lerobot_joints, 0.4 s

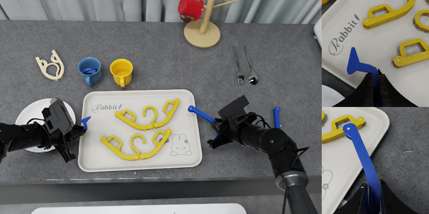R joints -4 65 -41 40 41 -60, 291 -236 80, 57 35 -74, 53 -85 0, 13. L joints 1 76 -43 -58 51 98, 281 171 71, 39 -57 -72, -87 -49 -7, 7. Camera 12 -16 745, 45 -7 -89, -5 -100 6
{"right_j1.pos": -4.1, "right_j2.pos": 65.4, "right_j3.pos": -41.2, "right_j4.pos": 39.6, "right_j5.pos": 41.2, "right_j6.pos": -59.9, "right_grip.pos": 13, "left_j1.pos": 1.4, "left_j2.pos": 76.1, "left_j3.pos": -43.4, "left_j4.pos": -58.3, "left_j5.pos": 51.4, "left_j6.pos": 97.6, "left_grip.pos": 7}

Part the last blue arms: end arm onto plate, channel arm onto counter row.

{"right_j1.pos": -15.8, "right_j2.pos": 63.7, "right_j3.pos": -38.6, "right_j4.pos": 39.1, "right_j5.pos": 40.6, "right_j6.pos": -58.2, "right_grip.pos": 0, "left_j1.pos": 11.9, "left_j2.pos": 76.6, "left_j3.pos": -43.0, "left_j4.pos": -59.6, "left_j5.pos": 54.0, "left_j6.pos": 102.2, "left_grip.pos": 0}
